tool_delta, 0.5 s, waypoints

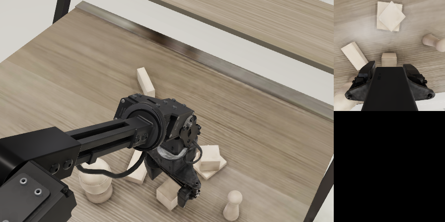R 5 551 303, -1 100 0, 72 1 -69, 51. Camera 601, 0 78 62, 100 0 0

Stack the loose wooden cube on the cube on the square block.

R498499510501499500501
